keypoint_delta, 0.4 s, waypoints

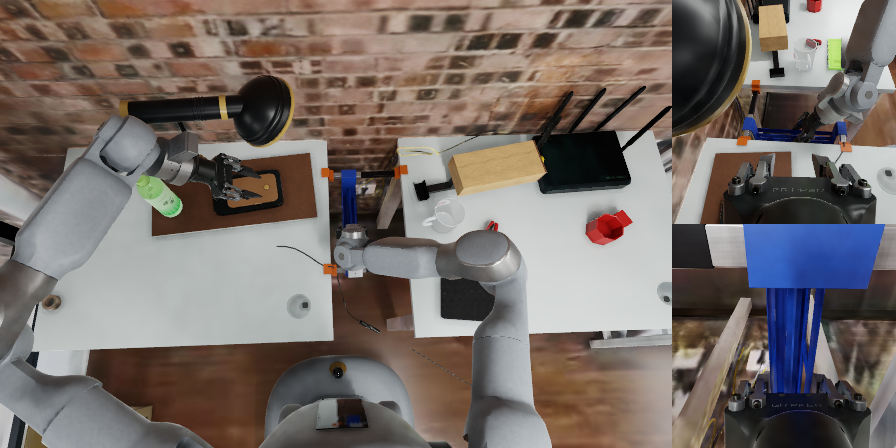R 45 1245 396, -1 87 50, -100 0 -4, 46. L -178 866 372, 64 76 9, 10 3 -99, 45. Camera 1148, 0 95 31, 100 0 0

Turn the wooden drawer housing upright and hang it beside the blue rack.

R501500500517499501481499500 L500500500500500496499499505
